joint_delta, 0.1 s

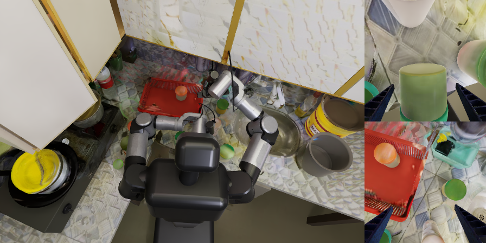R joints -96 -50 49 -84 -75 93 -47, 527 -114 243, 47 9 -88, 20 -98 1, 103. L joints -88 24 -65 -101 75 84 26, 295 -104 63, 10 -23 -97, -52 -84 15, 103. Camera -193 20 1269, 47 1 -88, 5 -100 1

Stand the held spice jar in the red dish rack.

R500500500500500500500501 L506499495500495495500500
